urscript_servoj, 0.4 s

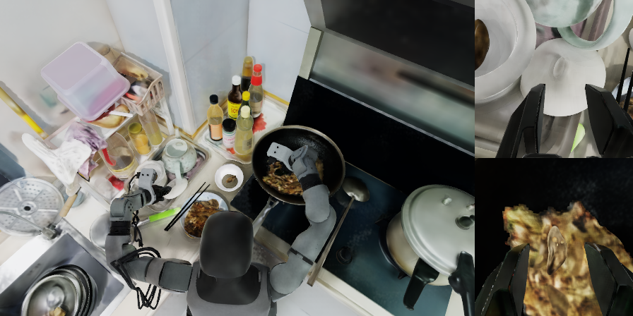R joints -120 -54 100 38 58 33 65, 395 -139 148, 27 35 -90, 90 -43 11, 42. L joints -27 74 13 6 -81 70 -11, 317 267 75, 64 -35 -68, -16 -93 33, 33. Camera -115 -16 1017, 53 3 -85, 7 -100 1
servoj([-2.0873, -0.9486, 1.7514, 0.6672, 1.0040, 0.5745, 1.1392]) # right
rq_move(124) # right
servoj([-0.4742, 1.2953, 0.2326, 0.1030, -1.4052, 1.2290, -0.1918]) # left
rq_move(153) # left

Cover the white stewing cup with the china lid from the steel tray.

servoj([-1.9838, -0.9197, 1.7550, 0.8447, 1.0420, 0.5520, 1.2122]) # right
rq_move(119) # right
servoj([-0.4164, 1.2394, 0.2277, 0.1085, -1.3233, 1.1127, -0.2742]) # left
rq_move(169) # left
